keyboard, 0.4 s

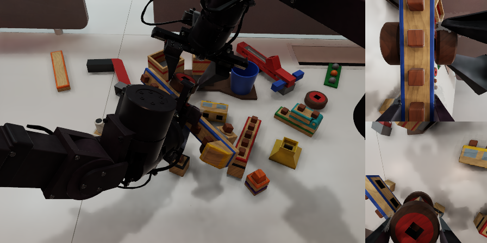R 13 371 446, -34 94 8, 94 34 -4, 52. L 23 396 372, 45 41 79, 36 -90 26, 31. Camera 533, 2 74 68, 100 -2 0

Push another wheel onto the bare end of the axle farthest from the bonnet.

R> x41 L> w1 x31
